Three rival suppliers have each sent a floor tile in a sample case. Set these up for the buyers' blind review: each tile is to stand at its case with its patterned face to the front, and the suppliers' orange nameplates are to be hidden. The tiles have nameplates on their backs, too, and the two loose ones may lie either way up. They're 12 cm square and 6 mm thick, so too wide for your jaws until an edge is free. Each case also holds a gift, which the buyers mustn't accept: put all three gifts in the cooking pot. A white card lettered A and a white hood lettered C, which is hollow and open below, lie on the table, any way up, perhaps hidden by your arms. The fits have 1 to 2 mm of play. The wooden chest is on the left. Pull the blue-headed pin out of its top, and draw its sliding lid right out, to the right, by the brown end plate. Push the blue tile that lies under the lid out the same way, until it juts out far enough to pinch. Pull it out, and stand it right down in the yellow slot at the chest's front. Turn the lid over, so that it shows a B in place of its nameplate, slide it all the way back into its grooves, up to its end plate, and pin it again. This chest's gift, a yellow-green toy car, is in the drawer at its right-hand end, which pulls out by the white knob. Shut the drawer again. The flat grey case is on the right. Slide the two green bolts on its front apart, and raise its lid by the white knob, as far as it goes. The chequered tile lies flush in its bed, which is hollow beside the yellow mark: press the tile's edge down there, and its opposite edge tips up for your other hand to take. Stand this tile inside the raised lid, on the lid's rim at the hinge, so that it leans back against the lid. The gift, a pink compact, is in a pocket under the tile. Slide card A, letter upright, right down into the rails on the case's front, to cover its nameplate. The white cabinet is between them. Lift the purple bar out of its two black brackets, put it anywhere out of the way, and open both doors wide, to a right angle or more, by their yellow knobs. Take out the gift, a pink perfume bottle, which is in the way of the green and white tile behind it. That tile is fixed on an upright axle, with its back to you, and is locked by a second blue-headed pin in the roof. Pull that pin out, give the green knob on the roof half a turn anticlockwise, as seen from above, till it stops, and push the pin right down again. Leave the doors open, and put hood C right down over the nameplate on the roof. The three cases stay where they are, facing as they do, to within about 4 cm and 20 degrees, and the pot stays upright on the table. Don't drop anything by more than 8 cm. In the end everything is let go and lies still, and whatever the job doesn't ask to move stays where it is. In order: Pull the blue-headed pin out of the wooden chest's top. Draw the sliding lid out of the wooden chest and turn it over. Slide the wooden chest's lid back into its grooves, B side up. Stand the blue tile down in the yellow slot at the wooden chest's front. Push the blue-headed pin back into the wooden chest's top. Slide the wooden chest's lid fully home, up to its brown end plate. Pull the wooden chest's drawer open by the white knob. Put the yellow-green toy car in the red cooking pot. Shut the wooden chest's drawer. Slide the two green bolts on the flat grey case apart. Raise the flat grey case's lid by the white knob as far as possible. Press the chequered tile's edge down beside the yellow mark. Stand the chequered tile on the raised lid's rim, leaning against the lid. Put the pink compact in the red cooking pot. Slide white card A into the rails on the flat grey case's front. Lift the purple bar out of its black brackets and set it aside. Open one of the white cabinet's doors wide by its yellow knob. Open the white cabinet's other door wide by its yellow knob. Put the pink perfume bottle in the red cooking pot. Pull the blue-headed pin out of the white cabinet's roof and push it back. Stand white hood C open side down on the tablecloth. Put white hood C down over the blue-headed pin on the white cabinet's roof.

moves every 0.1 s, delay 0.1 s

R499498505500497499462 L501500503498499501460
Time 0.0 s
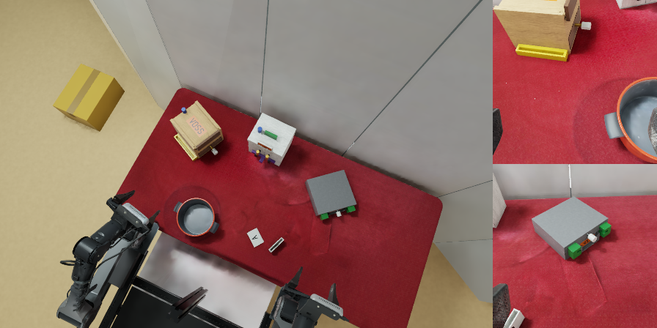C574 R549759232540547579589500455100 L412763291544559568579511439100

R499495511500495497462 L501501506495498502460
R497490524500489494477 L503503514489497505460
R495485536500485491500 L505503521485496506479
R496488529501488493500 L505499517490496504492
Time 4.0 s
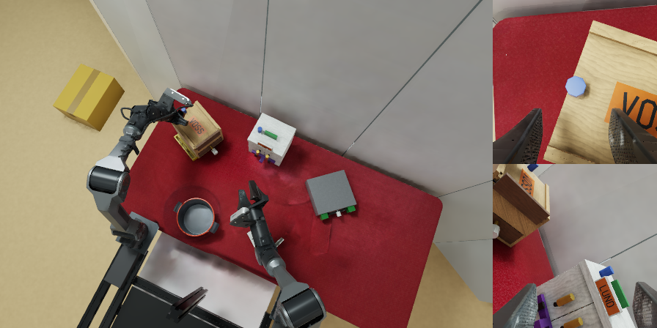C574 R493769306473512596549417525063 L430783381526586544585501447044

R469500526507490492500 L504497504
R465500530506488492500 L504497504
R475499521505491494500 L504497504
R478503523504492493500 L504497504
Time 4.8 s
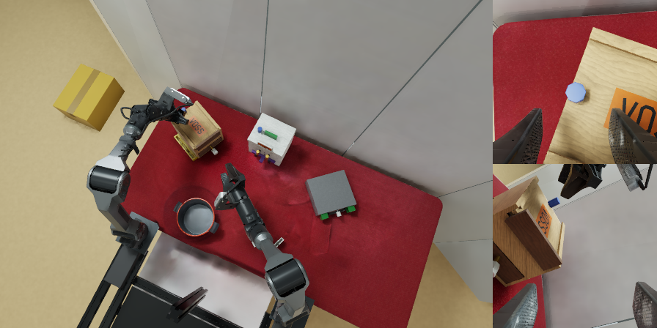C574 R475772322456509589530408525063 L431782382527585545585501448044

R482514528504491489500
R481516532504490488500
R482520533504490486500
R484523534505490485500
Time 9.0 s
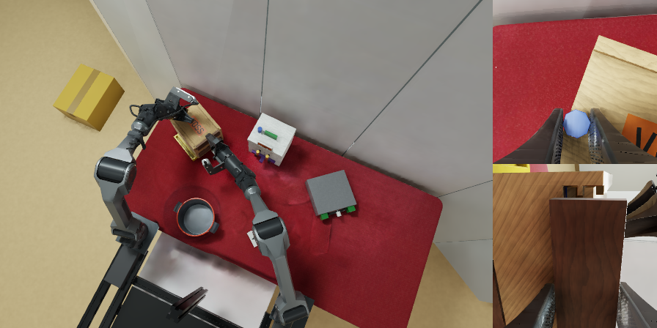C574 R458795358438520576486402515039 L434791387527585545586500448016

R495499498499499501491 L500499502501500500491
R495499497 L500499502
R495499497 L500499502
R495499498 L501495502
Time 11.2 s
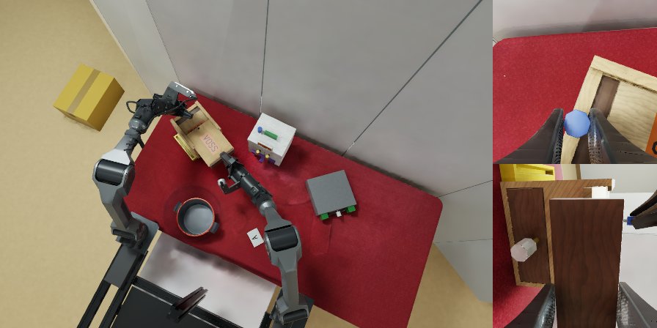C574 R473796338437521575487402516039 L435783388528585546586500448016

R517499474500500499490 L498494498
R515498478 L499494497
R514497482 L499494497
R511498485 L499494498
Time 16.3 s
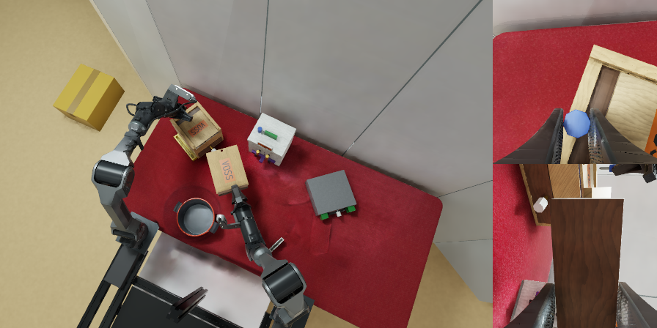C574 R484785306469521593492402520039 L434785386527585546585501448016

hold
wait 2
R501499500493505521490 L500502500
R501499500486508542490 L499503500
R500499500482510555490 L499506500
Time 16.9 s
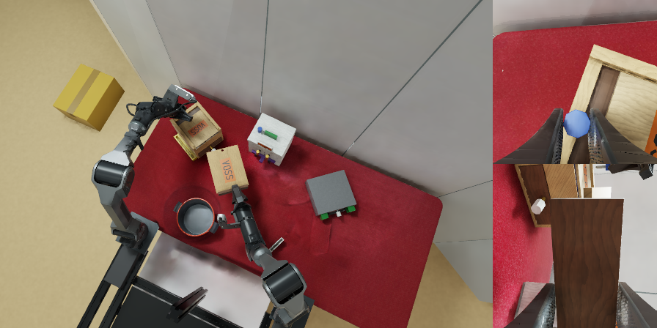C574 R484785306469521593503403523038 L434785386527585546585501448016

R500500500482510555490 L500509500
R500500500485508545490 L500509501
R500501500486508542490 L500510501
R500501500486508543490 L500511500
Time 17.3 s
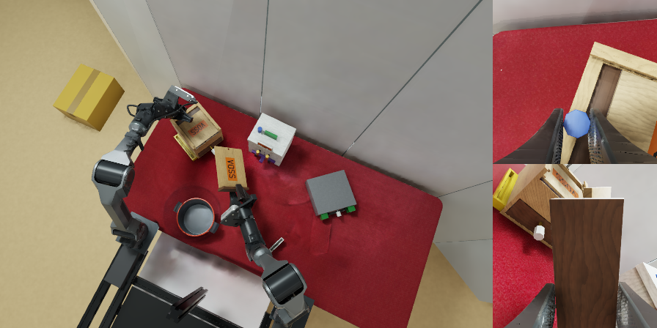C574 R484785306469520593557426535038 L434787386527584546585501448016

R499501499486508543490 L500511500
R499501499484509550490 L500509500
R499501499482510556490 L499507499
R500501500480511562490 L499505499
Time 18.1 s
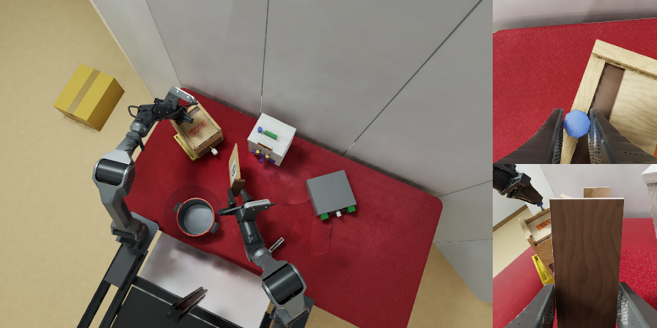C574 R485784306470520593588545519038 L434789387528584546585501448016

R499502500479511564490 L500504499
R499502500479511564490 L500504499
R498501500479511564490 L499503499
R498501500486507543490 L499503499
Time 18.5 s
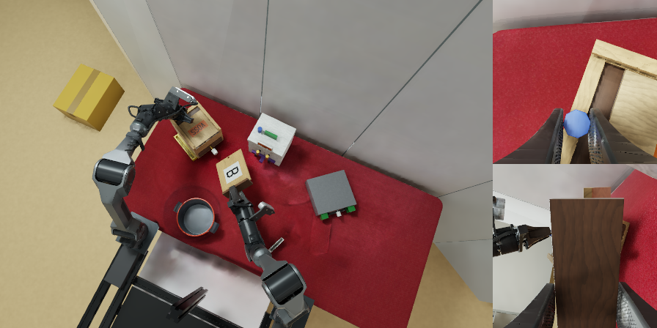C574 R485785306470520593535593491039 L434789387528584546585501448016

R498501500492503522490 L500504499
R498501500497501506490 L500504499
R498501500 L499503499
R498501500 L499503499
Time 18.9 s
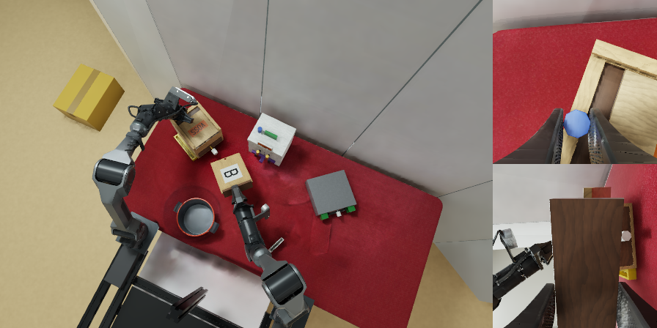C574 R485785306470520593507598481039 L434789387528584546585501448016

R498501500 L500504499
R498501500 L499504499
L499503499
L499503499
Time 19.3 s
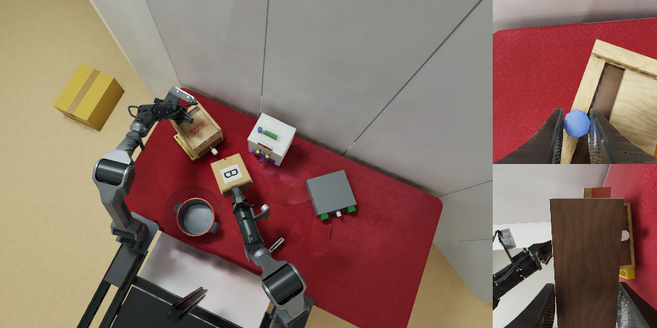C574 R485785306470521593507598480039 L434789387528584546585501448016

L499504499
L500504499
L500504499
L499504499
L499503499
L500504499
L500504499
L499506499
L499508499
L500510499
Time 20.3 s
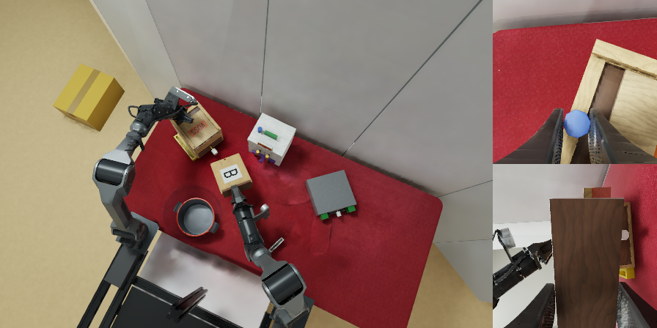C574 R484785306470521593507598480039 L434789387528584547585501448016

L499511499
L499509499
L500506499
L500505499498500500514
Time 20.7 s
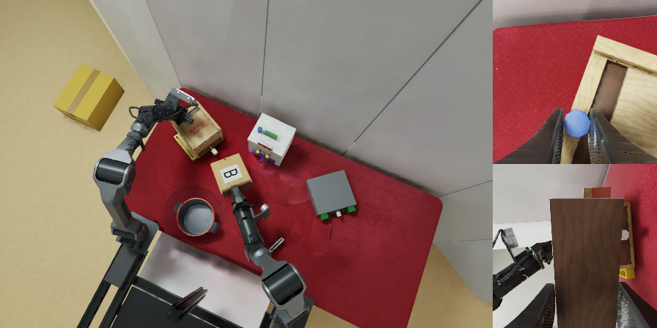C574 R484785306470521593507598480039 L434791387528584547585501448016

L499504499498500500514
L499504499498500500510
L500503499
L499503499
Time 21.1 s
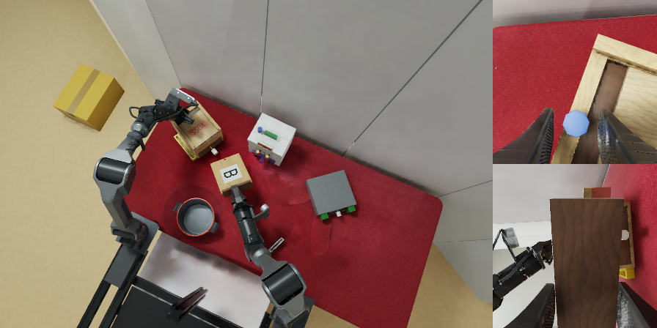C574 R484785306470521593507598480039 L434792387528584546585500448029

L499503499
L499502499
L498498496
L496493494
L495488489498503501500
L494484485498507501500
L497488484498513502500
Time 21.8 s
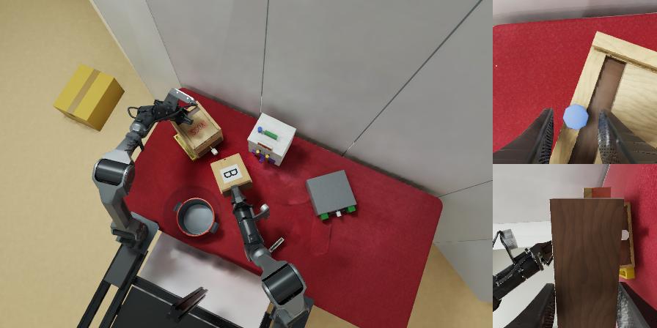C574 R484785306470521593507598480039 L433790385528585545585500447029

L500495485498518502500
L503501486497520502500
L504503488497521502500
L504503491498518501500
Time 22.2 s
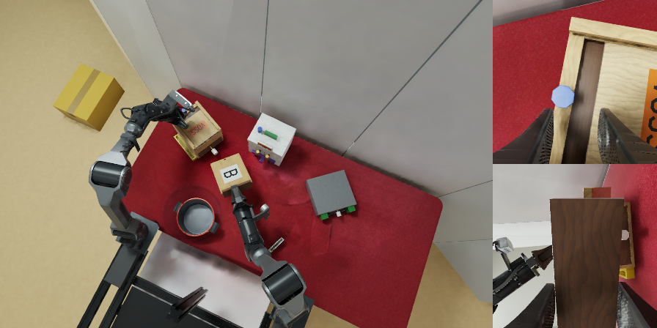C574 R484785306470521593507598480039 L433788381534586538573501432029

L504504493498514501500
L502506496498508500470
L501508498498504500470
L499515500498501500485
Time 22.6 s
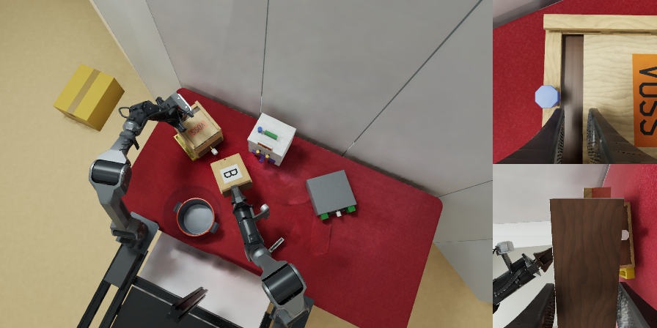C574 R484785306470521593507598480039 L434789380538586533563502423007

L498520501
L497521502
L497520502
L497515502
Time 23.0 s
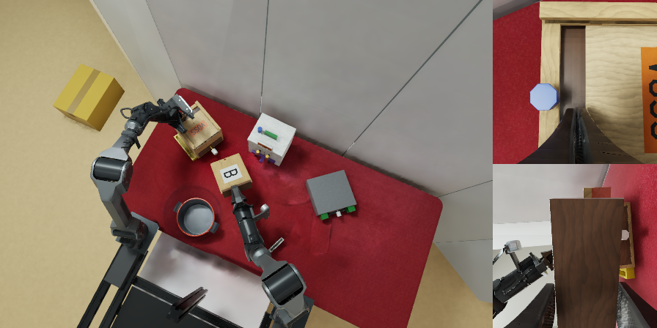C574 R484785306470521593507598480039 L434794380538587532563501422000

L497511501
L498507500
L498505500
L500504498
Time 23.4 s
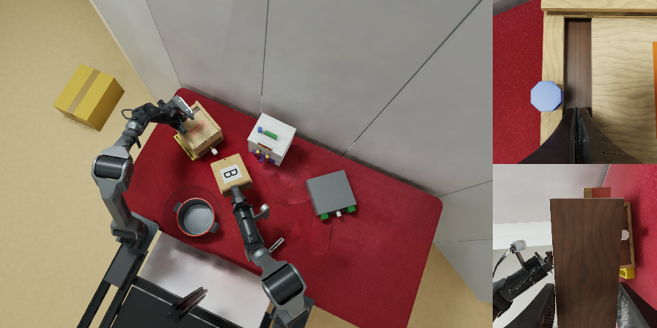C574 R484785306470521593507598480039 L433797381538587532563501422000

L501504496
L506503490
L511502484
L517502477
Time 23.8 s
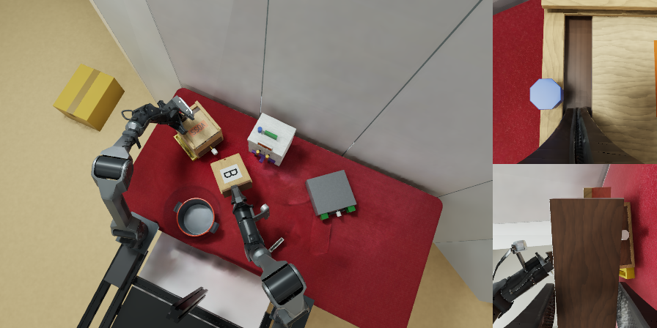C574 R484785306470521593507598480039 L433797380538586533564502423000

L522502471
L521502473497501499500
L517501477497501499500
L510497485
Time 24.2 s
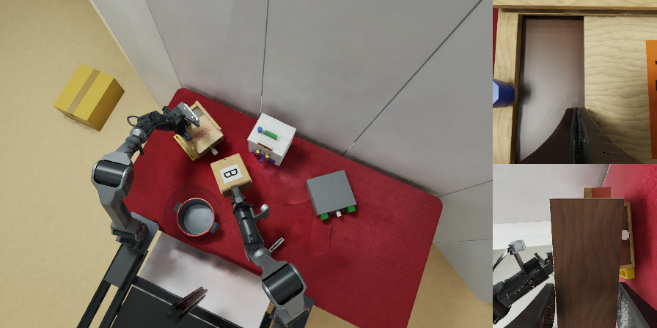C574 R484785306470521593507598480039 L439797374538586533563502423000

L506492491
L503484495
L502476496
L501475497
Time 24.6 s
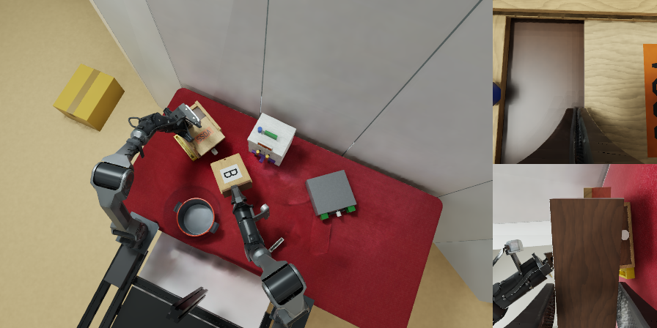C574 R484785306470521593507598480039 L440795372538586533564501423000

L500478498
L499487497
L499492498
L500495498
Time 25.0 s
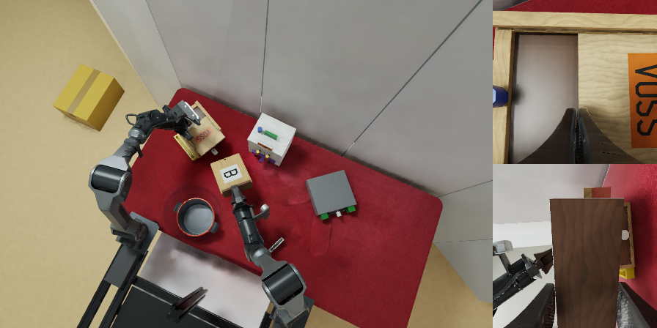C574 R484785306470521593507598480039 L441790372539587532564500423000

L500495498
L500495498
L500495498
L500495498
L500495498
L500496499
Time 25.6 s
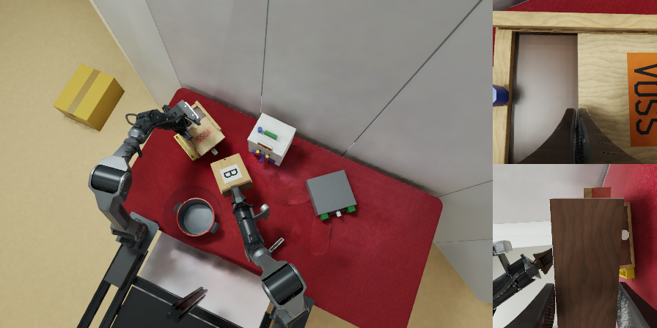C574 R484785306470521593507598480039 L441789371539587531563500423000

hold
hold
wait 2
L503499493499501499536
L506498486498502499536
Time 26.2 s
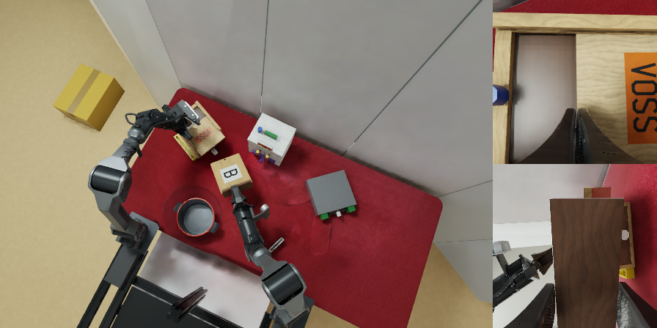C574 R484785306470521593507598480039 L441788371539587531563500422005

L511496473496504497524
L517497462494506496505
L518497462494506495500
L520497460493507495500
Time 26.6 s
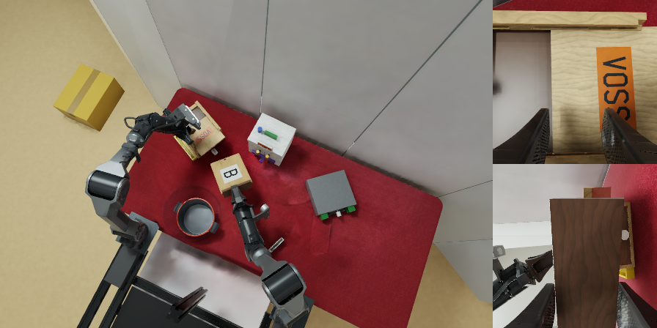C574 R484785306470521593507598480039 L443786364542587528561496421035

L520496459493507495500
L521496456493507494500
L515498469495505496500
L515498468495505496500
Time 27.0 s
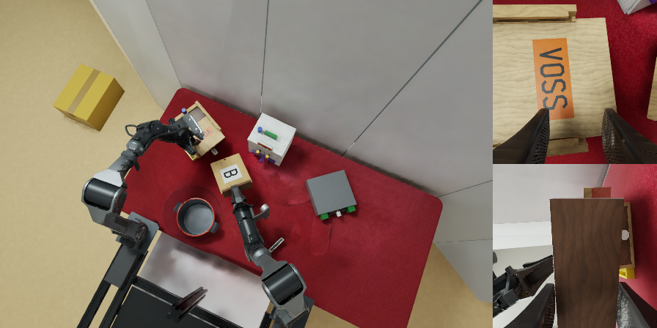C574 R484785306470521593507598480039 L449784352548586520555488417035

L517497464494505496500
L520496457493506495500
L515497468494505496500
L514497468494505495500
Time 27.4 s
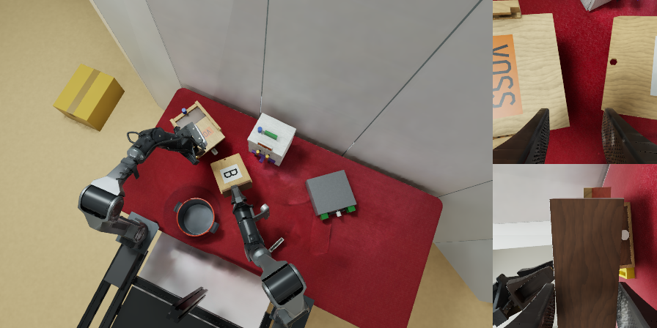C574 R484785306470521593507598480039 L454782342552584513549483415035

L516497465494505495500
L519496457493506495500
L515497468494505496500
L514497468494504496500
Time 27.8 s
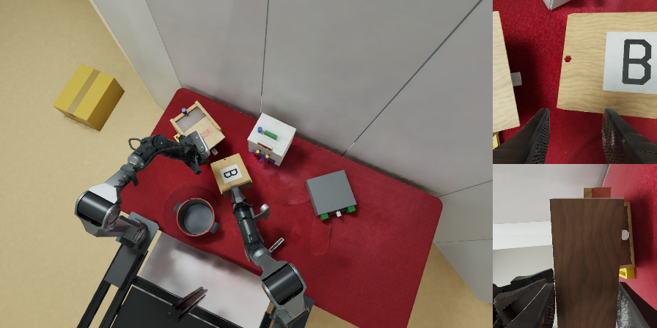C574 R484785306470521593507598480039 L459780332556582506543477413035

L515496464493504495500
L518495458492506495500
L514497468494504496500
L512498471494504497500
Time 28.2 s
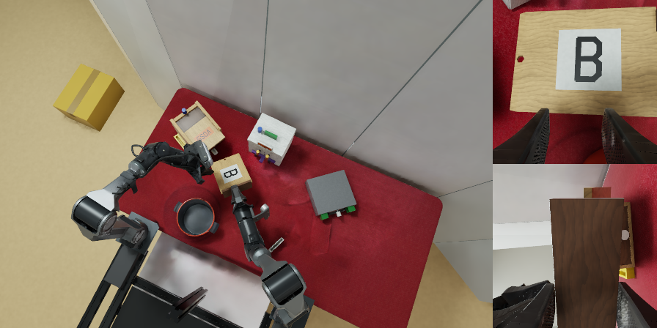C574 R484785306470521593507598480039 L463778321560580499537470412035

L511498473494503497500
L511498473494503497500
L510498476495503497500
L508499479495502497500
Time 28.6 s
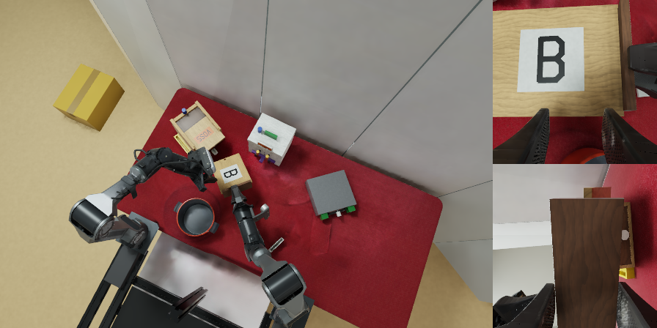C574 R484785306470521593507598480039 L467776314562578493533466412035

L506500483496502498500
L505501486496501498500
L504501487497501499500
L504501487497501499500
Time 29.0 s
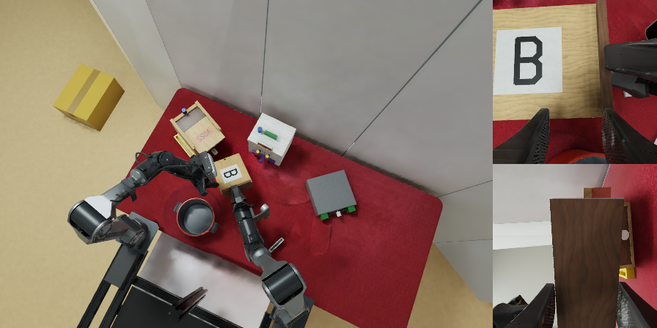C574 R484785306470521593507598480039 L469775310564576490531463412035

L504500487497501499500
L505500488497501499500
L504501490497501499500
L503502493497500499500
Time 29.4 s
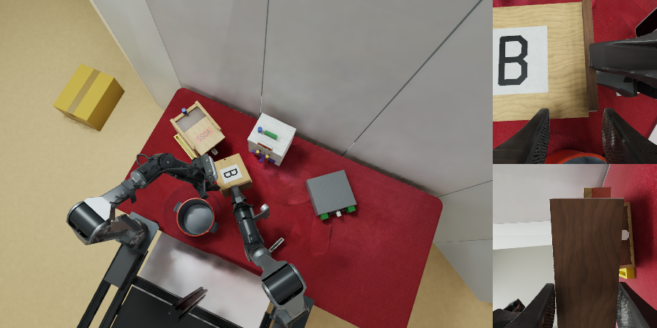C574 R484785306470521593507598480039 L470775307564576489529462412035

L501502495
L501502495
L501502496
L501502496
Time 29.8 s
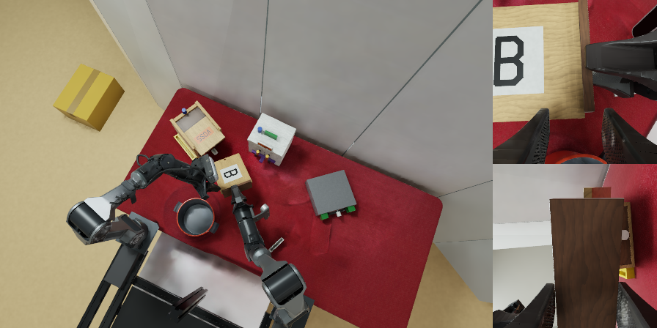C574 R484785306470521593507598480039 L470775307565575488529461412035

L501503496
L501502496
L501502496
L501503496
L501502496
L501502496
L501503496
L501503496
L507507493497499500500
L513511490496498500500
L520518489496496500500
L525524490496495501500
L520522494496495501500
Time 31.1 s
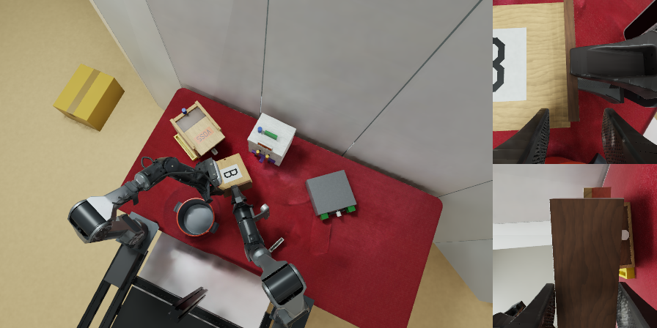C574 R484785306470521593507598480039 L474777303565575486529459413035

L513518497497497501500
L506513499498498501500
L503510499
L502508499499499501465
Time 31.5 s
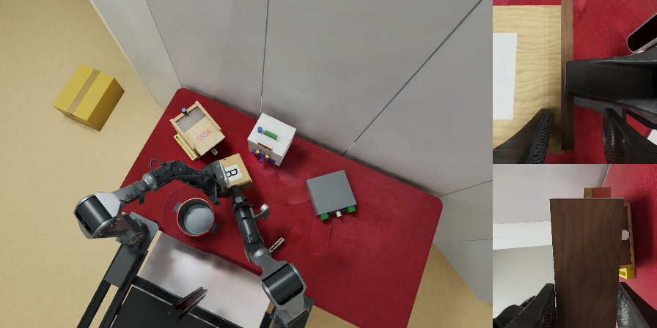C574 R484785306470521593507598480039 L478780302565575487531458415035

L501508499499499501465
L501508499499499501480
L501506495498500501492
L501506495498500501492
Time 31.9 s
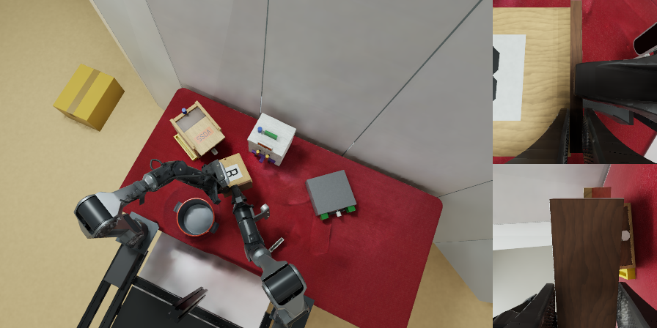C574 R485785306470521593507598480039 L479780303565575489533459415008

L501506495498500500492
L501506495
L501506495
R499500500500499500525 L501506495
R500500500500499500525 L501506495
R500500500500500500515 L501505497
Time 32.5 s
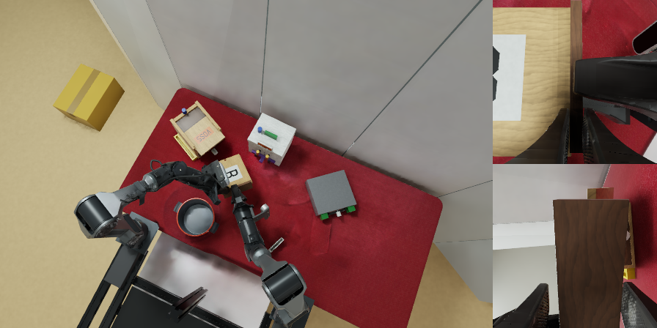C574 R484785306470521593507598480054 L479781303566575488533458415008

L501504500
L501503500
R502502499 L501503500
R502502499 L501503500
R501502499 L501503501
R503502495 L501503501
R505502490 L501503501
R508500480 L501502501
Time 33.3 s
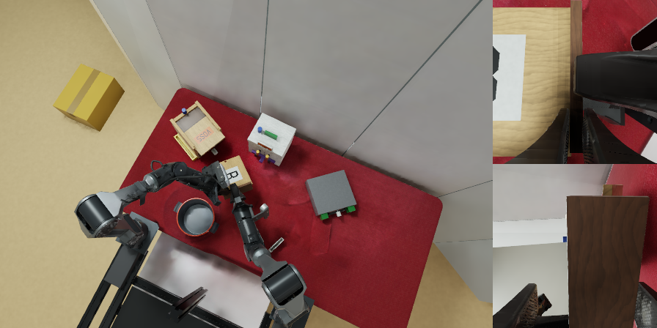C574 R484784306469520593507598482062 L479782302565575487533457416008

R512500473
R512501474
R511502479
R508503487505497479500 L494497504501498500492
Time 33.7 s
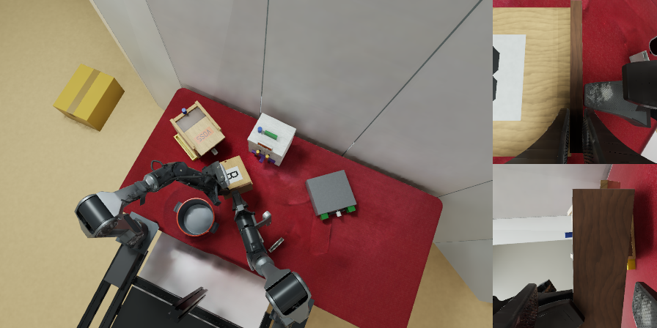C574 R486782299469519593507598482062 L479782302565575487533457416008

R506504493512493458500 L488491508503496500492
R504504496515491448500 L478483513506493500492
R504504497515491448500 L470477517509490499492
R504505497513493454500 L467477518509490499492
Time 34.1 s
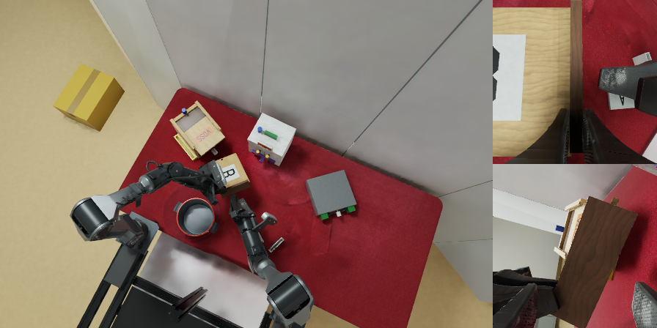C574 R487782297469519593546589497062 L475779304566575492536460416008

R504506497513493455500 L465480519509489500492
R504506497513493455500 L463482520510488500492
R504506497512493456500 L463484519510488501492
R504508497512493455500 L465491524508490501492
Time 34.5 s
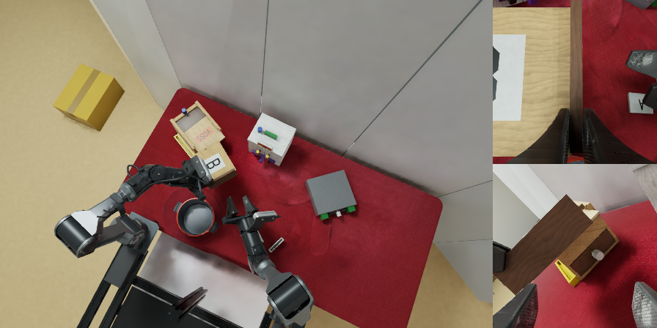C574 R487781297469518593582555517062 L464772310567574509546468417008

R504508497512493454500 L467497529507491502492
R504508497511493457500 L470501530507492503492
R505508497511493458500 L472503531507494502492
R505508497511494459500 L472505532506495502492
